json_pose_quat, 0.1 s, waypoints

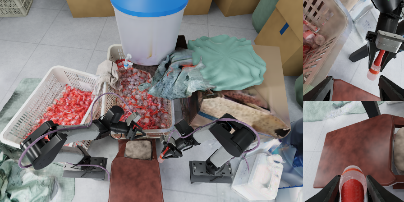R 62 -82 375, -42 74 -53, 86 13 -50, 28. L 158 41 458, 2 -87 -49, -73 -35 59, 52. Camera -164 -1 1324, 50 0 -86, 3 -100 2
{"right": {"position": [0.062, -0.082, 0.375], "rotation": [0.473, -0.653, -0.582, -0.103], "gripper": 0.028}, "left": {"position": [0.158, 0.041, 0.458], "rotation": [0.462, 0.793, -0.337, 0.210], "gripper": 0.052}}

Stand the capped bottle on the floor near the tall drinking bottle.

{"right": {"position": [0.072, -0.106, 0.343], "rotation": [0.441, -0.664, -0.590, -0.130], "gripper": 0.000}, "left": {"position": [0.194, 0.041, 0.450], "rotation": [0.432, 0.814, -0.326, 0.210]}}
